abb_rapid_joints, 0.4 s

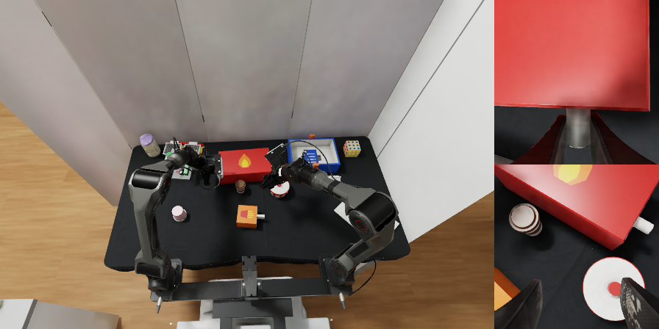R joints 35 90 -57 -3 31 0, 321 -91 165, 41 29 -87, 59 -81 1, 55. L joints -12 120 -74 -35 33 105, 430 147 59, 26 -37 -89, -96 -5 -26, 16. Camera -199 -4 1042, 55 1 -83, -3 -100 -3
T_ROB_R: MoveAbsJ [34.5,90.3,-57.4,-2.6,31.0,0.2], vmax, fine, tool0;
T_ROB_R: g_MoveTo 55.4;
T_ROB_L: MoveAbsJ [-12.2,120.1,-74.2,-34.6,32.7,105.1], vmax, fine, tool0;
T_ROB_L: g_MoveTo 15.9;

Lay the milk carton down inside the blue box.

T_ROB_R: g_MoveTo 55.9;
T_ROB_L: MoveAbsJ [-12.1,117.6,-76.7,-31.4,34.2,101.5], vmax, fine, tool0;
T_ROB_L: g_MoveTo 0.0;
